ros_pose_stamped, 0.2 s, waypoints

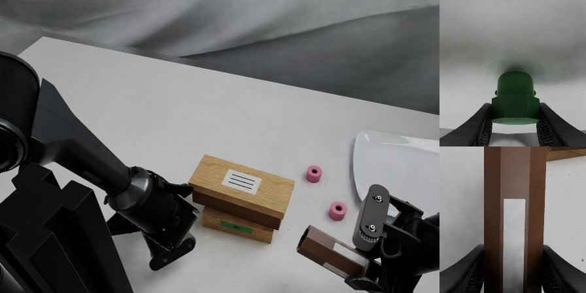R 200 -194 116, 6 45 -89, 99 -14 0, 42. L 234 189 41, 44 57 -70, -79 61 0, 35. Camera -100 -86 616, 66 23 -72, 32 -95 0
right_pose: {position: {x: 0.2004, y: -0.1938, z: 0.1157}, orientation: {x: -0.733, y: -0.639, z: -0.175, w: 0.155}}
right_gripper: {position: 0.0420}
left_pose: {position: {x: 0.2339, y: 0.1895, z: 0.0410}, orientation: {x: -0.406, y: 0.827, z: 0.172, w: 0.348}}
left_gripper: {position: 0.0355}

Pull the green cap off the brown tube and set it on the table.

right_pose: {position: {x: 0.2003, y: -0.1939, z: 0.1150}, orientation: {x: -0.731, y: -0.640, z: -0.177, w: 0.155}}
right_gripper: {position: 0.0310}
left_pose: {position: {x: 0.2317, y: 0.1897, z: 0.0378}, orientation: {x: -0.402, y: 0.831, z: 0.166, w: 0.345}}
left_gripper: {position: 0.0246}
